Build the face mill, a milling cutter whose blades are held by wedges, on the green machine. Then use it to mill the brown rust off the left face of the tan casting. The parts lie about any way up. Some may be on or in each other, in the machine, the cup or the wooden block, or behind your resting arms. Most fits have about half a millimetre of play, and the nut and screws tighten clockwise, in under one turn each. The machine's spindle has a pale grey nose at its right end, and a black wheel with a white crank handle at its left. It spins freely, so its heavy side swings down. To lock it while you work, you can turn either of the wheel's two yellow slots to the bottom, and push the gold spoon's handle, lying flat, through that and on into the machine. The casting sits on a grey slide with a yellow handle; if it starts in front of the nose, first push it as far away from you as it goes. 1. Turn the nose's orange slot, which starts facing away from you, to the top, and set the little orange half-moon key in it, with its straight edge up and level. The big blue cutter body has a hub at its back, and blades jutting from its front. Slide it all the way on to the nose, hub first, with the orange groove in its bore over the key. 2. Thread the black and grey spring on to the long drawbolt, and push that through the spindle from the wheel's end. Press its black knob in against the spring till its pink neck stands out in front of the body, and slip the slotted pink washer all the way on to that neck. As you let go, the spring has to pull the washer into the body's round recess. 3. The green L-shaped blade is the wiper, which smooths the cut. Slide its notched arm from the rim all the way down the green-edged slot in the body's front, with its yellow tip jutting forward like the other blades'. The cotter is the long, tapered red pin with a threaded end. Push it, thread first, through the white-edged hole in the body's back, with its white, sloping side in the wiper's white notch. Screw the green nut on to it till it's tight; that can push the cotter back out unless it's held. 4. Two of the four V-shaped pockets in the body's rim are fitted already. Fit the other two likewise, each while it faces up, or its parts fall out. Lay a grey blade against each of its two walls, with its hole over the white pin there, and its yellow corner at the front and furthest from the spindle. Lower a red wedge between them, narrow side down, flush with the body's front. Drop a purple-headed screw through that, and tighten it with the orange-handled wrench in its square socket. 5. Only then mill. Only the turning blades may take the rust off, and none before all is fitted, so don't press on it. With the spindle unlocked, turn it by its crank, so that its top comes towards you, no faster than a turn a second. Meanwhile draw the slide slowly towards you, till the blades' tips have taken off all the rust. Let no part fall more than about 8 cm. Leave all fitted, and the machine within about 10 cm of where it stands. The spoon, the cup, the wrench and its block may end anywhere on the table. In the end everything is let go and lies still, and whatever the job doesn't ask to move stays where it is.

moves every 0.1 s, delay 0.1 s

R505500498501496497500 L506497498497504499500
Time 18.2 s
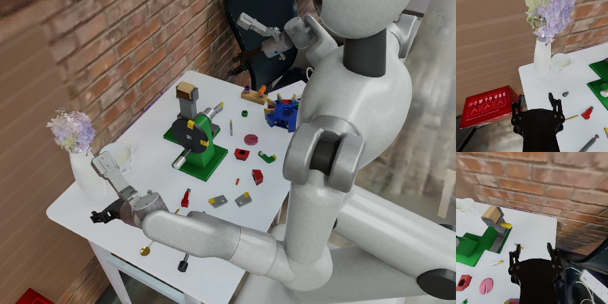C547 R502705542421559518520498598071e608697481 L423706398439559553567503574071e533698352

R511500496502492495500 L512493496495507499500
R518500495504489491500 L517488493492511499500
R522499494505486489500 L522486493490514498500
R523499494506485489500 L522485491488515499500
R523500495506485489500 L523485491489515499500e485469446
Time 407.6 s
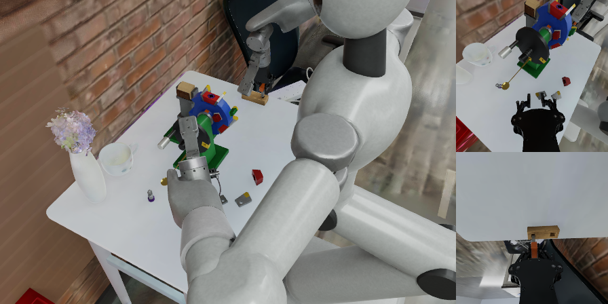C547 R532731543511597522411500546014e592624538 L480709424495576565597489519027e498628310

R499504501
R499505501
R499506500
R499507500
R499506500
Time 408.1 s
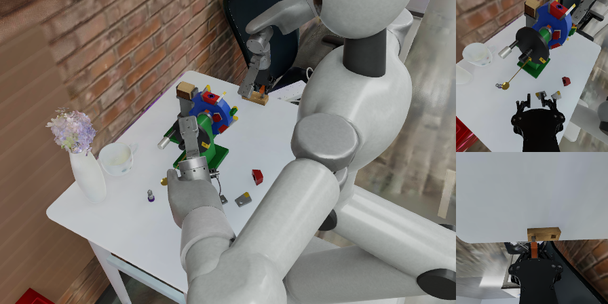C547 R532733543511597522411500546014e591625538 L480709424495576565597489519027e498628310

R499505500
R499506500
R499504501
R499502501
hold
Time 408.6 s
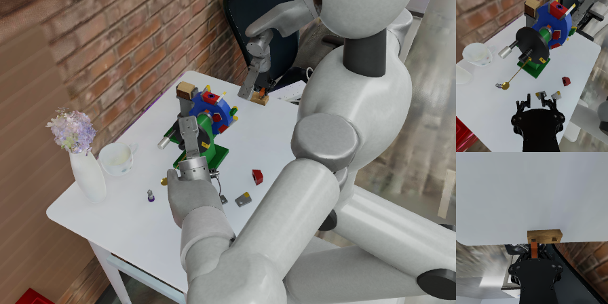C547 R532735543512597522411500546014e590626538 L480709424495576565597489519027e498628310

hold
hold
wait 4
R500500500500500500514
R500500500500500500512
R500500500500500500510
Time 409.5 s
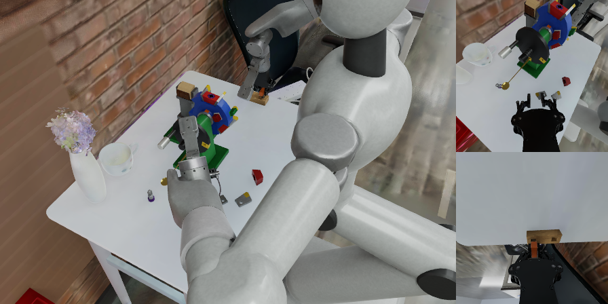C547 R532736543511597522411500546023e590626538 L480709424495576565597489519027e498628310

hold
hold
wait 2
R499493498
R498486497
R497477495
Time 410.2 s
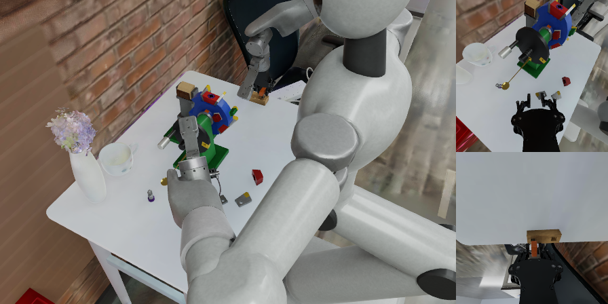C547 R532734543512597522411500546025e590625538 L480709424495576565597489519027e498628310

R497471494
R498481496
R499493500
hold
hold
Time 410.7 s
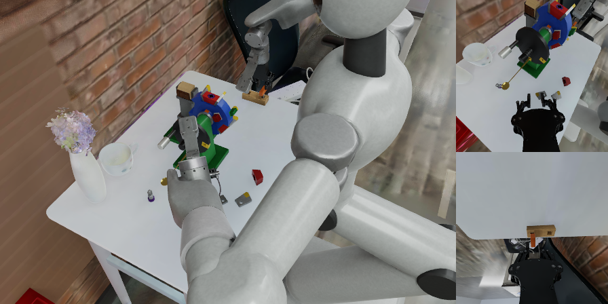C547 R530726541511597522411500546025e593622537 L480709424495576565597489519027e497629310

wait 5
R496495494497499503500 L501506503500500495492
R493491488493498507500 L502511505500500490492
R488486483490497510500 L501516508501499486495
R487483481488497512500 L502519510501499483500
R485481479487497513500 L503518513502499482500
R486480480487497513500 L503514515503498482500
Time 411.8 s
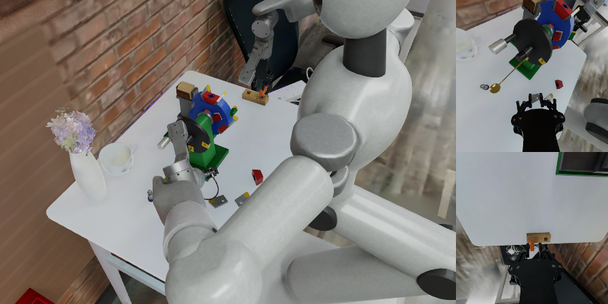C547 R526720533496600506409494542025e602623537 L482715429513573567592466519020e490629316

R485480480488497513500 L503510516504497482500
R485481480488497512500 L502508518506496483500
R486481479487497512500 L500505518507496484500
R486481479487497513500 L500504517506496484500
R486481480488497513500 L498502516507494484500
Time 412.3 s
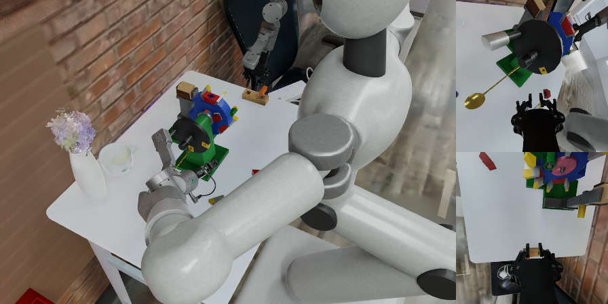C547 R519711521475595482409483539025e612625535 L484718438530558576575436519020e482633326

R487481479488497512500 L498501515508494484500
R487482479487497512500 L496501513508493485500
R487482479487497512500 L493501512508493485500
R487482481488497511500 L492501509508492485500
R486482481488497512500 L490502508507491486500
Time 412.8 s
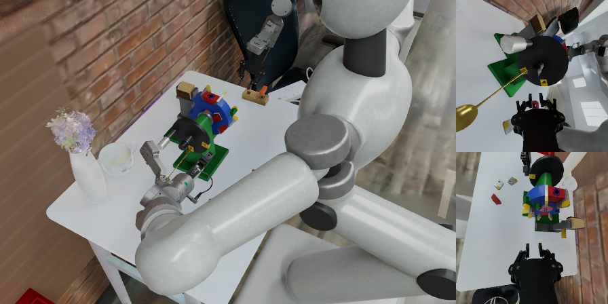C547 R512701509457580459412472538025e618626533 L483717446535536587550415515020e479640332

R486482481487498512500 L489502504507491486500
R488483481487498511500 L487502502508491487500
R488484481487497511500 L485505499508490487500
R488485481488497511500 L485506497508489487500
R493493489493498506500 L491506497504493493500
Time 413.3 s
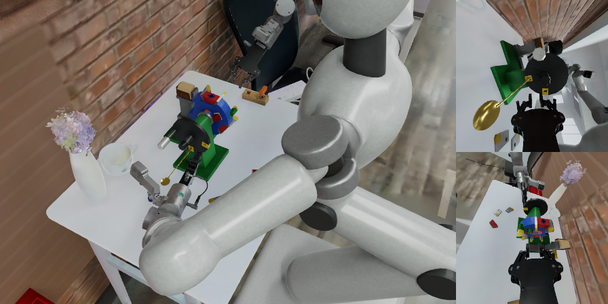C547 R504689497443554438418461541025e617627534 L476717447523512597522403506020e480649335

R495495491495498504500 L491506495504493493500
R492491489493498506500 L484504493507490490500
R495495493495499504500 L490507493503494493500
R499501499e500504500 L492507494502495494500
L489504494504493494500e510515495
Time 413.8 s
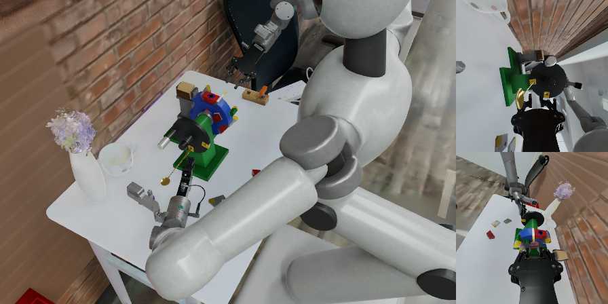C547 R501686493442545433419459542025e615627534 L471719445513502599509400501020e482654335

R500502501 L491506494503494494500e511516494
R500502501 L491505494503495495500
L493503495502496497500
L495503497501497497500
L494502497502497497500
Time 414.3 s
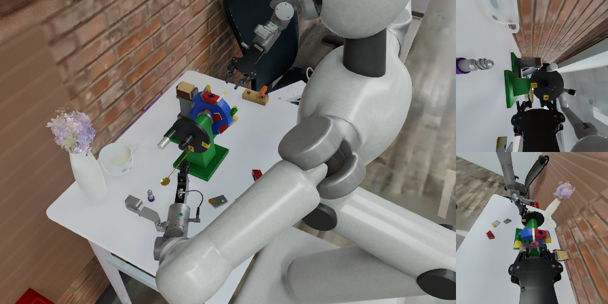C547 R502687493442546433419459543025e615628534 L468720442505496600500400496020e485659334

L494503496502496497500e510512495
L494504496502496497500e512513493
L494504495501497497500
L497502498
hold
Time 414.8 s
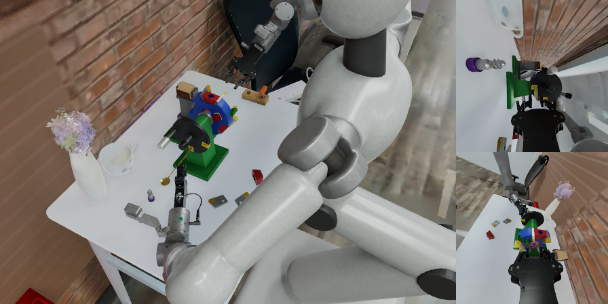C547 R502687493441546433419459543025e615628534 L466721441500494600496400494020e488663333

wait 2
R494504494 L498500509
R490507489 L497499516500501501500
R492508488 L497497517
R494507490 L497498513
R495506491 L498499511e505509501
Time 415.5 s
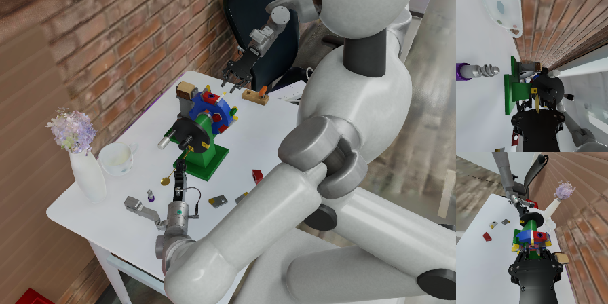C547 R498689490441545433420459543025e611628535 L466721447501494600496400494020e487664335

R496506492 L498499509e507510500
R497505494 L498500506500500500500
R498504495 L499501505
R498504496 L499500505
R497504496 L499499506
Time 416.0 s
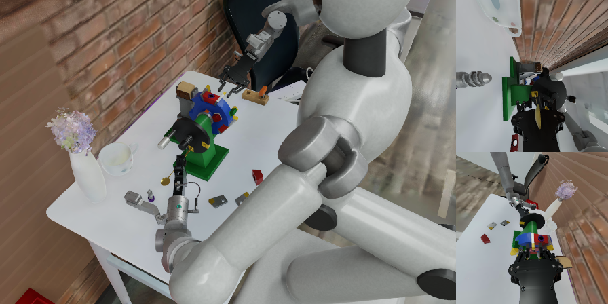C547 R496690487441545433420459543025e608628536 L465721450502494600497400494020e488667336

R497504495 L499499507e506508500
R499503496 L499499505e507508499
R500502498500500499475 L499501500500500500480
R501501499500500499475 L499502499500500500480
R501500499500500500486 L499501500500500500490
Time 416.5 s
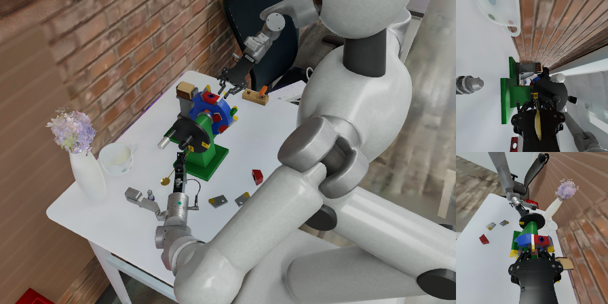C547 R495692486441546433419459543006e607629536 L465720452502494600497400494002e490669336

R501500499500500500494
R501500499500500500494
R501500499500500500494
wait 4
L497500494
L495500490
L494500489
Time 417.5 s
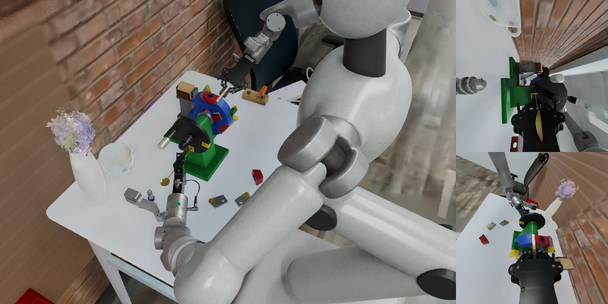C547 R495692486441546434420459543007e607629536 L465721451502494600497400494002e490669336

L497500494
L498500495
L498499494e506503495
L497499493e506503495
L496500493
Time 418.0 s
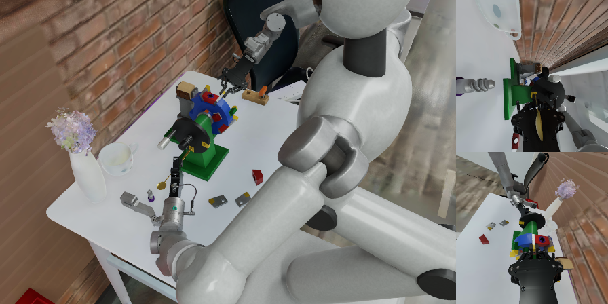C547 R495692486441546434420459543007e607629536 L463721448502494600497400494002e491668335

L497500494
L497500495
L499499497
hold
hold
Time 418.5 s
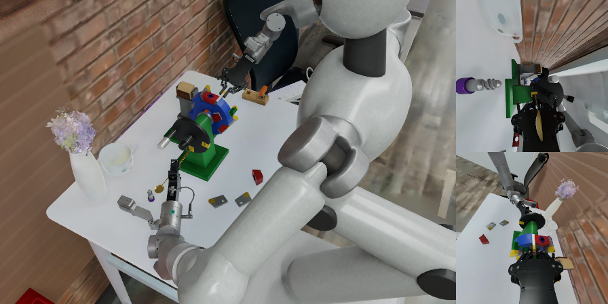C547 R495692486441546434420459543007e607629536 L461721446502494600497400494002e491668334

hold
hold
hold
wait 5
R502501498502499503494
R504502497503499506494
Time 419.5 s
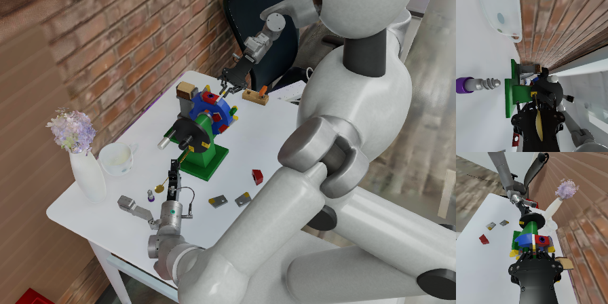C547 R495692486441546434420458543007e607629536 L462721446502494600497400494002e491668334

R506504497504500509494
R507505496505500512494
R507505496506500512494
R507506496506501512494
R506506496506501512494
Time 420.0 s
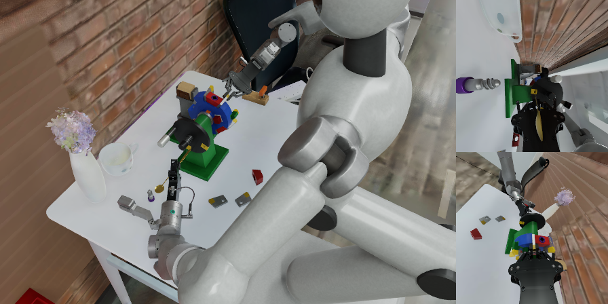C547 R498694485432539438431437536007e612630535 L462721446502494600497400494002e491668334

R506506497505500511494
R506507497505500512494
R506507497506500512494
R505507497506500512494
R505507497505501512494
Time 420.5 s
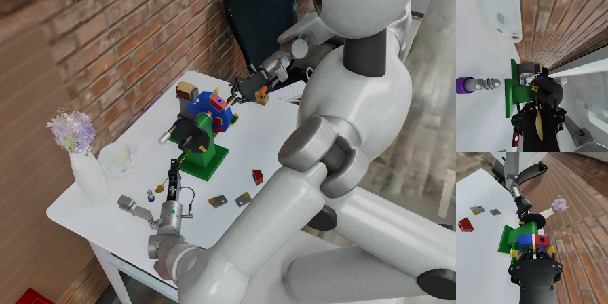C547 R501697483424530442448419527007e615631534 L462721446502494600497400494002e491668334

R504508497505501512494
R504508498506500512494
R503508498506500512494
R503508498505500512494
R503509499505500512494
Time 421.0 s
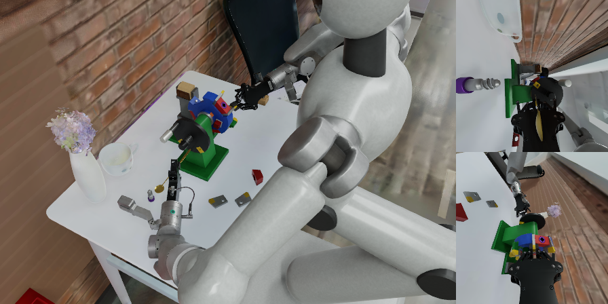C547 R503701482418519446468407517007e613634535 L462721446502494600497400494002e491668334

R502509499506500512494
R502509499506500512494e492514500
R501509499506500512494e492515500
R501510499505500512494
R501510499505500512494
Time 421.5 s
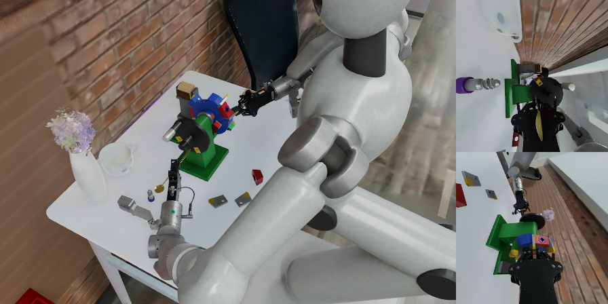C547 R503705482416508447487401506007e609639535 L462721446502494600497400494002e491668334

R500510499506500513494
R500509500506500512494
R500506500503500507494
R499505500503500506494
R499506500504500508494
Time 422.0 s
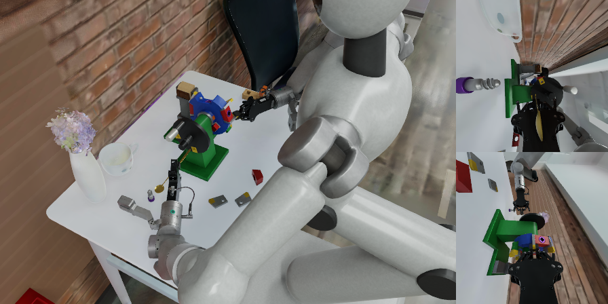C547 R504709482415496447507400496007e602646535 L462721446502494600497400494002e491668334

R499506500504500508494
R499504500503500505494
R499504500503500505494
R499505501503500507494
R499503501502500505494
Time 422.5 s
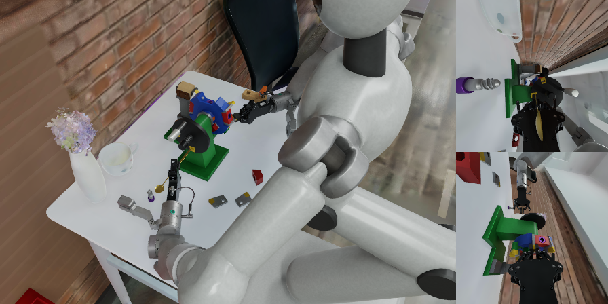C547 R503711482416490447517402491007e599649534 L462721446502494600497400494002e491668334

Re503505498
Re504503499
hold
hold
hold
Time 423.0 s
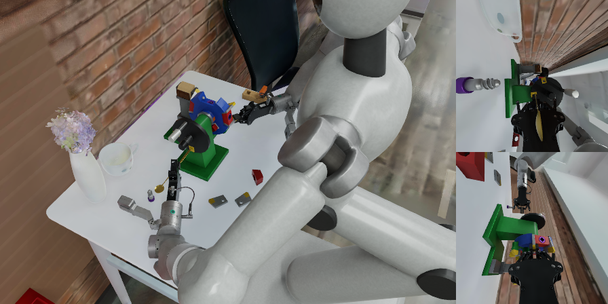C547 R503712482416489447520402490007e599651534 L462721446502494600497400494002e491668334

L500500501
L501500503
L502500505
L503500507
L504500507
L503500505
L503500505
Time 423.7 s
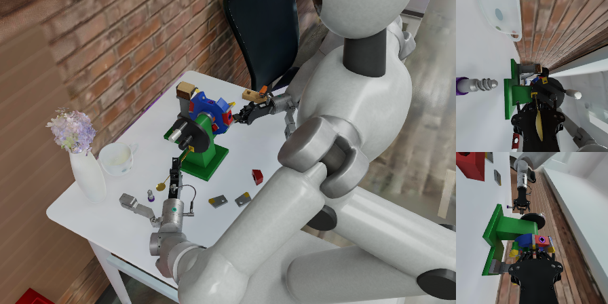C547 R503712482416489447520403490007e599651534 L462721448502494600497400494002e491669334

L503500506e505506500
L503500507e506507500
L502500505
L503500505
L504500506
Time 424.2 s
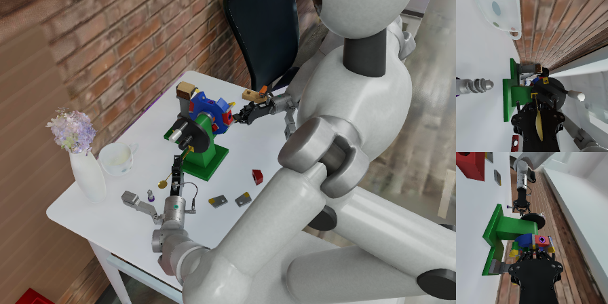C547 R503712482416489447520403490007e599651534 L464721450502494600497400494002e493671335

L504500507
L500500500
L500500500
hold
hold
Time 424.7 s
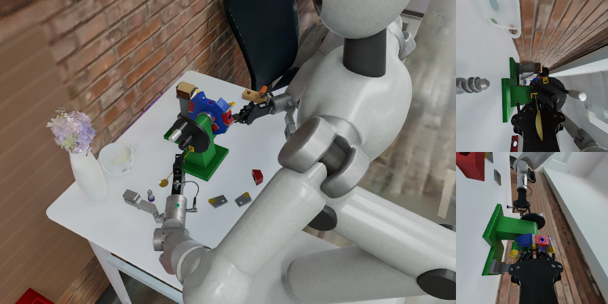C547 R503712482416489447520403490007e599651534 L464720451502494600497400494002e493671335

hold
hold
L500501502
hold
hold
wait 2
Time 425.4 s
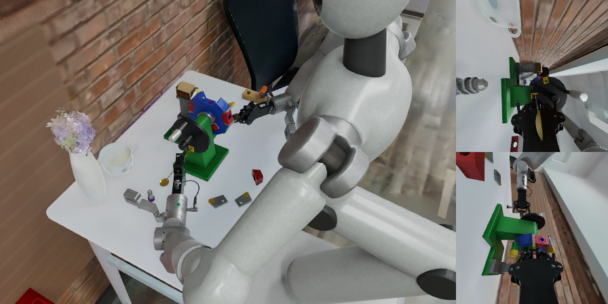C547 R503712482416489447520403490007e599651534 L465721451502494600497400494002e493671335

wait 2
L500500501
L501501502
L502500504
L503500506
L503500506
L500500500
L500500500
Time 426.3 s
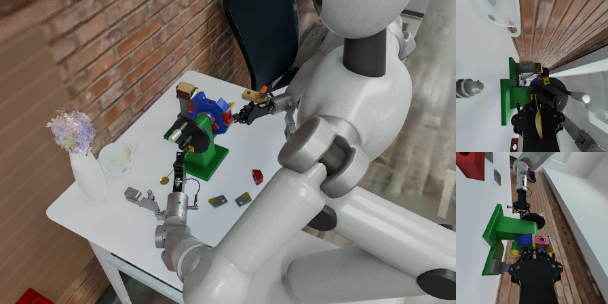C547 R503712482416489447520403490007e599651534 L465720453502494600497400494002e493672336

hold
hold
hold
L501500501
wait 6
L502500502
L502499502
L502499502
L502499501
hold
hold
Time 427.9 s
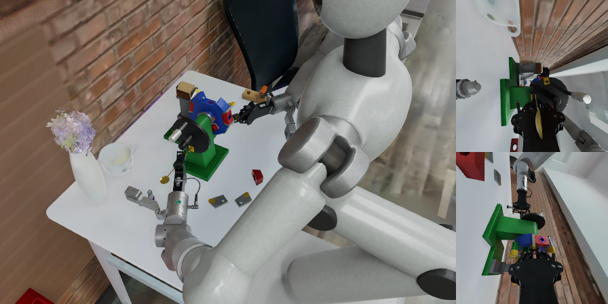C547 R503712482416489447520403490007e599651534 L465720453502494600497400494002e493672336

hold
hold
L502499501
L502499501
L502499501
L502499501
L502499501
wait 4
L502500502
L503500505
L503500505
L500500500
hold
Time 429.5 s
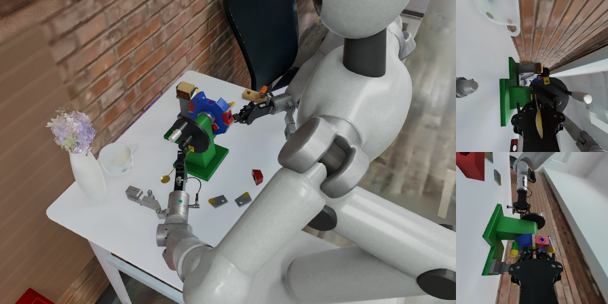C547 R503712482416489447520403490007e599651534 L466720454502494600497400494002e493672336

L500500500
hold
L500500500500500500514
L499500500500500500514
L499500500500500500511
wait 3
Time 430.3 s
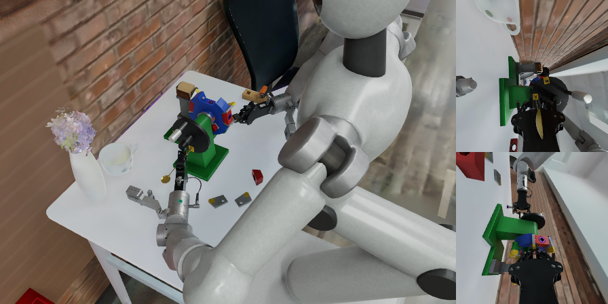C547 R503712482416489447520403490007e599651534 L466720454502494600497400494014e493671335

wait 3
R500500500500500500514 L499501491
R500500500500500500514 L499502482
R500501499500500499512 L499505470
R501502499 L501505465
R501501499 L500505473
R508503504 L501504488
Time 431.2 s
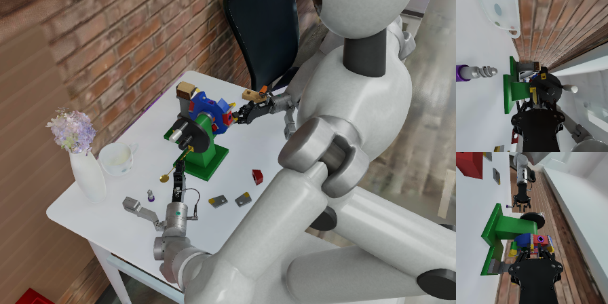C547 R503711482416489447520403490020e599651534 L465720442502493600497400493014e494669331

R515503508 L501503496
R512504507 L501503497
R510504507 L501503498
R511503507e511501498 L501503498
R511504508e512502498 L501503497
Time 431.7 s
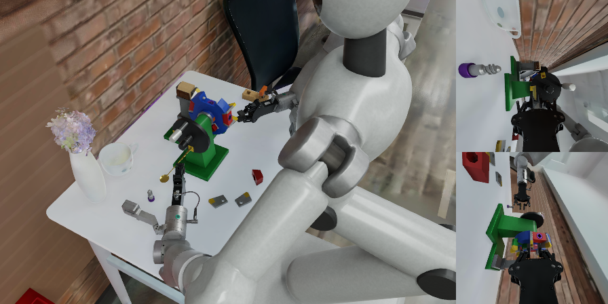C547 R508712485416488446520403490020e602650534 L465720442502493600497400493014e494668330

R510504507 L500502498
R508503505
R506502504
R506502504
R506503504
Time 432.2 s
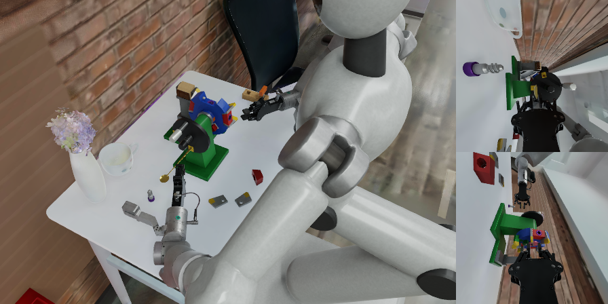C547 R512712487416488447520403490020e605650533 L465721441502494600497400494014e494668329

R506503504
R505502502
R503502501e506502498
R502501500e505503498
R502503501
